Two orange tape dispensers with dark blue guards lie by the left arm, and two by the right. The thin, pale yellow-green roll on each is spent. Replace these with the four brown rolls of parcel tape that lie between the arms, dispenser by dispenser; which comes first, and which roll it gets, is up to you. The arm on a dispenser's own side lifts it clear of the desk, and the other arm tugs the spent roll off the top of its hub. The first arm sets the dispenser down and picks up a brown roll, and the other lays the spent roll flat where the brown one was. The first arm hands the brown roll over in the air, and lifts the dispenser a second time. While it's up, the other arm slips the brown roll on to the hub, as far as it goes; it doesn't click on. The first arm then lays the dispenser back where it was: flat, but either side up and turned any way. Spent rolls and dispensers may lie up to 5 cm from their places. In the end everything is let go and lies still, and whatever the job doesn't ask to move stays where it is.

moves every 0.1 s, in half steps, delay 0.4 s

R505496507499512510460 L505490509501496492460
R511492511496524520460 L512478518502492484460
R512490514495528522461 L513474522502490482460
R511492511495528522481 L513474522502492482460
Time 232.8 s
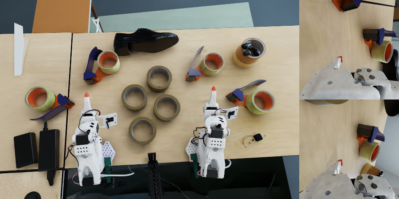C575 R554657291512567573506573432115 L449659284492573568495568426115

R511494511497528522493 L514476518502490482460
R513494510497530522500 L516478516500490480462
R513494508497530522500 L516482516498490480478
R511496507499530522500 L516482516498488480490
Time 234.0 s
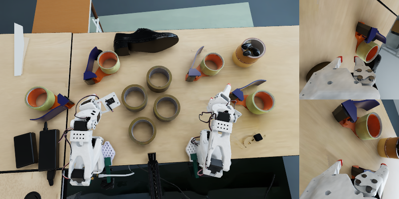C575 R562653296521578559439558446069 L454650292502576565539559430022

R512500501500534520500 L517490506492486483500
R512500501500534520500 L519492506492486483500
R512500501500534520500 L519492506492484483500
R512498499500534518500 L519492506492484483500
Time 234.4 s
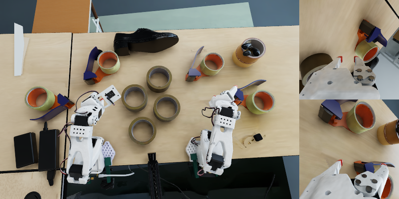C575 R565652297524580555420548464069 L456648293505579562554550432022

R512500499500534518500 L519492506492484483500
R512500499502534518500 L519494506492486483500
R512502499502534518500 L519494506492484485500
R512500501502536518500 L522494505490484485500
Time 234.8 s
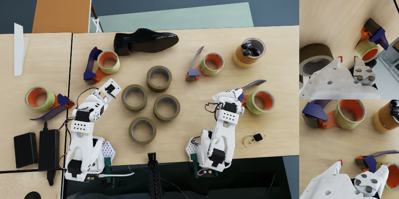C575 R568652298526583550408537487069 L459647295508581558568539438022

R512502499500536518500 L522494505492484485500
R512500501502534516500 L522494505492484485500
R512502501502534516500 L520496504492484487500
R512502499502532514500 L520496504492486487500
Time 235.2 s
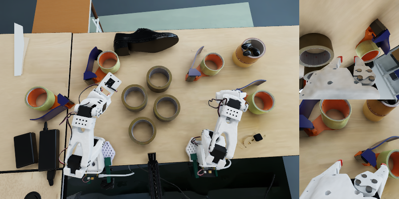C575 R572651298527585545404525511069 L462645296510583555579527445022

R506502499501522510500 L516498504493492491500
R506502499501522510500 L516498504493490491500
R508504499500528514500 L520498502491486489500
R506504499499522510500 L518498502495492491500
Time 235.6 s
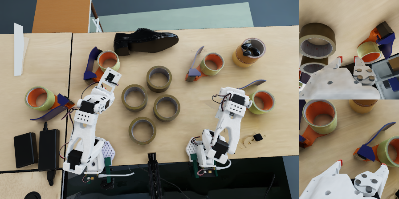C575 R575651298528587540408512538069 L465644297512585551589514456022

R502502500499510506500 L510498501
L506500499
L506500499
R496502498 L506500499
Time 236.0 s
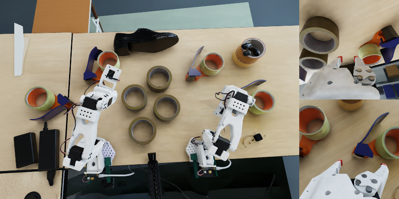C575 R577652298528588537415505552069 L467644297513586549593507463022

R496502498 L506500499
L504500500
hold
hold
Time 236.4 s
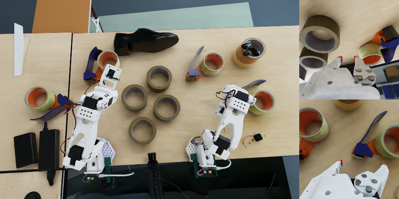C575 R577652298528589537416504553069 L467644297514586549593506463022

hold
hold
R516516498500506498500
R535532496500512498500
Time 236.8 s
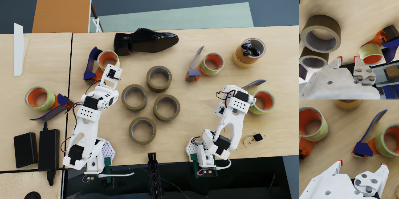C575 R577652298528589536416504554069 L468644297514586549593506463022

R527524495500508498500
R514524504
R511530511
R511532509
R509526509
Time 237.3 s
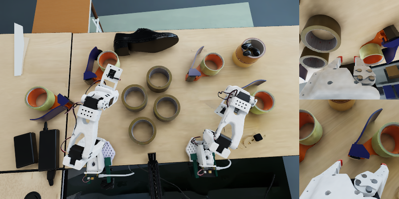C575 R581655297530589535419504559069 L468644297514586549593506463022

R507516505
R506512503
R505514505
R505514505
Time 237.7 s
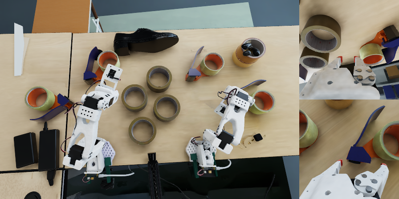C575 R583660300530588536419504559069 L468644297514586549593506463022

R505514505
R505514505
R505514505
R504508502
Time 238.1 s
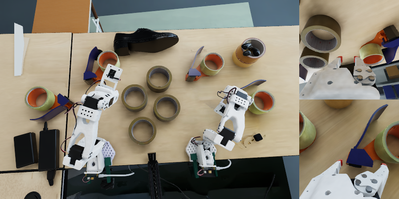C575 R584662301530588536419504559069 L468644297514586549593506463022

hold
hold
hold
R507500495500500498460 L507494495502502498491
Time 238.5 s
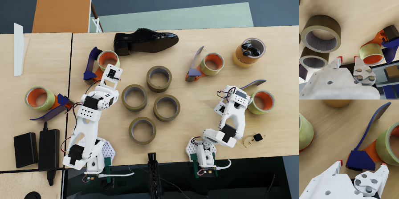C575 R585665302530588536419504559069 L468644297514586549593506463022

R511500491498500498460 L513488492504506497491
R509500493498502500460 L517486490504510497494
R502502498498500500460 L517486490506510497500
R502500498500500500460 L517488490504510497500
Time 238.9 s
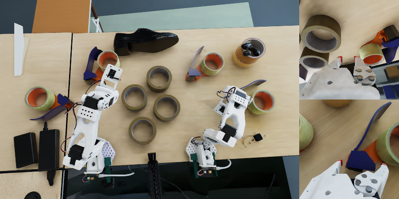C575 R585665302530588536419504559064 L468644297514586548592506462021

R502502496498500500460 L515490490504508497500
R504480502502500498490 L516490488502508496500
R507460507507500495490 L516488488504508497500
R503440504505500495490 L516488488502508496500
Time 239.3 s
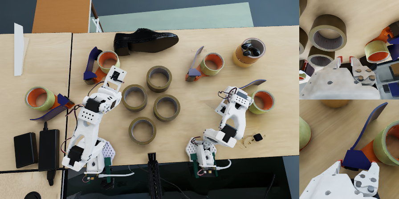C575 R586665301531588535419505559053 L472642295518585549590505457014

R501420506507500495490 L514488488504508497500
R505434511511498491490 L509492493504506498500
R490446515511490491490 L509494493502506498500
R470448514505482495490 L511492489502508498500
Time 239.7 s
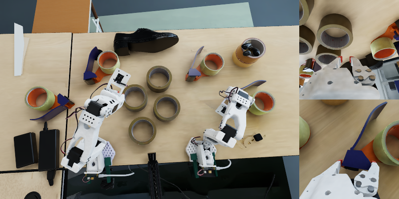C575 R585664299529590531420506559053 L475641293523584549587505451014

R457442523509474491490 L514490486502510496500
R448448528511468491490 L512488485504508497500
R443460523507466493490 L512488487504508497500
R437464523509462493490 L514488488504508497500
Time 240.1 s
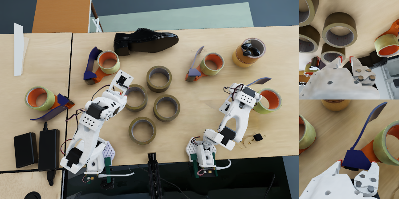C575 R584655299529591530419506558053 L477639292526583549585504447014

R431468520509460493490 L512490485502508496500
R429472518509458495490 L512490485502508496500
R426478511508458497490 L512488485504508497500
R427480507508458497490 L510488485504510497500
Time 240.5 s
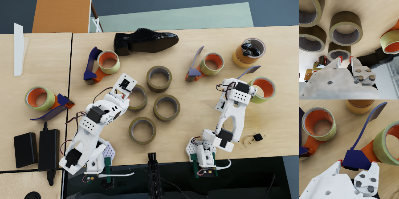C575 R573649303523590536408508539053 L480637289531582549581504442014

R427482501506458497490 L508488487504508497500
R428486497506458499490 L510490485502508496500
R426484493508458499490 L510490485502508496500
R427484489508458499490 L508490485502508496500
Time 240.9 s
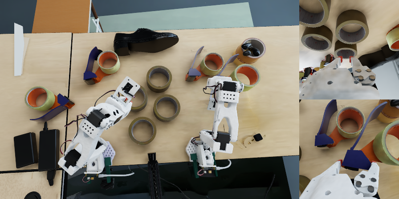C575 R557646306512590542401510508053 L483636286536580548577503436014

R430486481506458501490 L508490485505508495500
R432488478506458501490 L508490485503508494500
R433492472504458500490 L508492485502508496500
R436494466504458502490 L508492483502510496500
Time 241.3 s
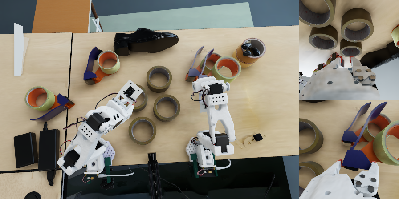C575 R544646305502590543402510483053 L485634283540579546574502432014

R440492461504458502490 L506490483502508496500
R441488457503460504490 L506490485502508496500
R445486453503460504490 L506490485503510494500
R448486449503460506490 L506490483503508494500
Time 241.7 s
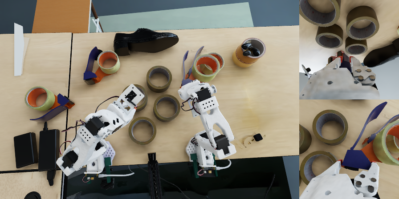C575 R530646300490591540411510455053 L487633280545577545569502428014

R454484448503462508490 L506490483500508496500
R456484446503462508490 L504492482502510496500
R461482443505462511490 L504492482503510494500
R465480441505460513490 L504492482502508496500
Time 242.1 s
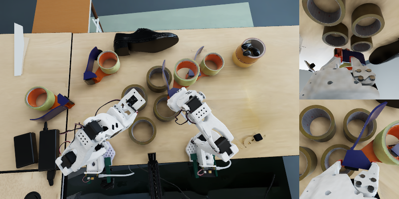C575 R519646291480592534428509432053 L488631277549576543565501424014

R471480440503462512490 L504494482500508496500
R473478438501464512490 L504492484500508496500
R479478437500464514490 L502490484502508496500
R483476440500464514490 L502490484503508494500
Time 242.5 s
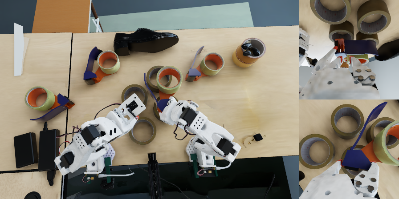C575 R510645279469591526449507414053 L489629274555574540559500420014

R490478463503478512490 L499494490500506496500
R494482467501482512490 L499496490500504498500
R494478463500478514490 L501496490500506496500
R495478461500476514490 L501494490500506496500
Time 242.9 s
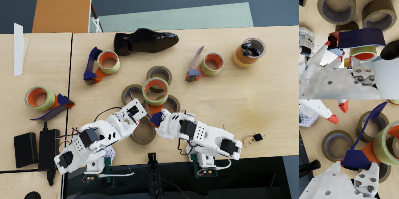C575 R505643267460590516473505404053 L490628270558573537554499416014

R497484477499486512490 L499496494
R498482480499490512490 L499496494
R500484480499488510490 L499496494500504498500
R501482478499486512490 L499496494
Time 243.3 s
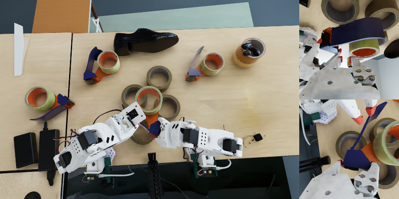C575 R504641259456589508488503401053 L491627268561571535551499414014

R500482482499490512490 L501496494
R498484482499490512490 L500496496502502496500
R500484484499490510490 L498496496
R500484482499490512490 L499496494500502498500
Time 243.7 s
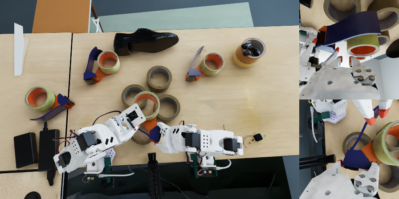C575 R504641255453588504496502400053 L491627267562571533549498413014

R499484488499492510490 L500500496
R499486494499496510490
R498488496499498508490
R498488498499498508490
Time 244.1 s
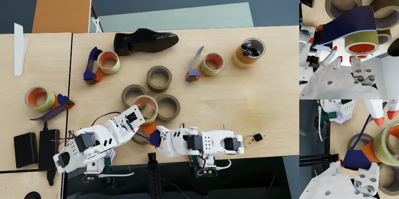C575 R504640252452588500502502400053 L491626266563570533548498412014

R498488496499498508490
R498488496499498508490
R498488498499500508490
R498494500
hold
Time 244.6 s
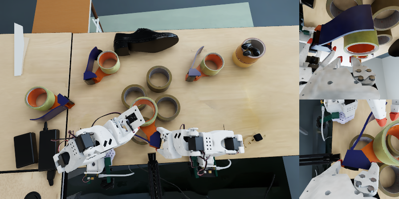C575 R504639251451587499504501400053 L491626266563570532547498412014

hold
hold
hold
L525506509497502506500
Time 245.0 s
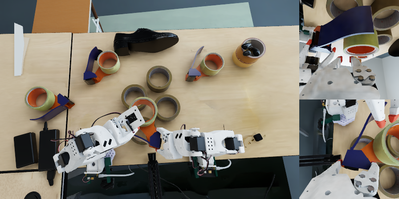C575 R504638251449586499505501400053 L491626266564570532547498412014

L546512516493504511500
L550516516492502515500
L533506510495502507500
L523508507
L523510507
L512518503
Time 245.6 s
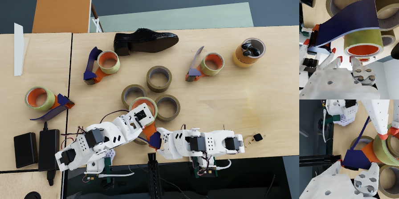C575 R504638251449586499505501400053 L497628268559576528546497411014

L500524500
L496524498
L498514500
L500514500
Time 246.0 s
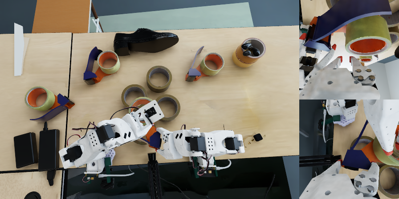C575 R504638251449586498505501400053 L501629269560575528546497411014

L500516500
L498512500
L498510500
L500510500
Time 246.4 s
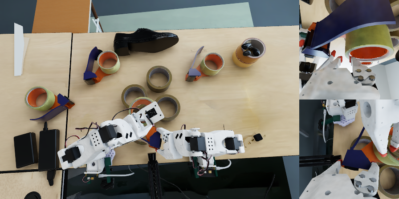C575 R504638251449586498505501400053 L501633269559576528546497411014

L500508500
L500508500
L500508500
L500508500
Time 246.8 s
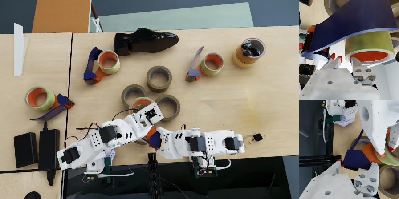C575 R504638251449586498505501400053 L501634269560575528546497411014

L498508500
L498504500
hold
hold
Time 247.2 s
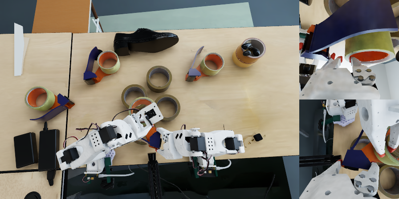C575 R504638251449586498505501400053 L501634269560575528546497411014

hold
L499502506500498502486
L497502510500496502486
L499500506500498502494
L500498504500500500494
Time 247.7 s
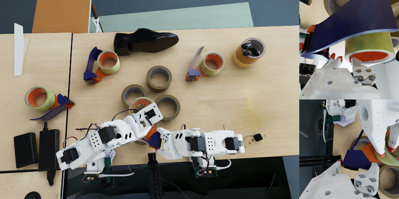C575 R504638251449586498505501400053 L501634269561574528546497411014

L502498502500500500494
hold
hold
hold
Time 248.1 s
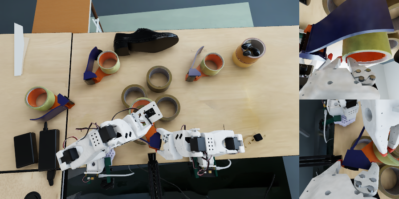C575 R504638250449586498505500400053 L500634270560575529547497412006

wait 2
R504510500499502492490 L502490502505502495494
R508522501498506484490 L503480504509504491494
R510524499496506481490 L505476505511504489494
R510526499496506479490 L506474503514506488494
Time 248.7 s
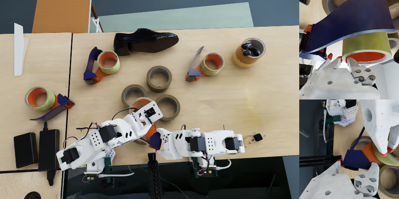C575 R504638251449586498504500400053 L500634270559575529547497412006

R508524499496504479490 L504472502512506487494
R508524499498506482490 L504470502512504485494
R510526499498504480490 L506468503510500483494
R512526499498502480490 L506466503509498479494
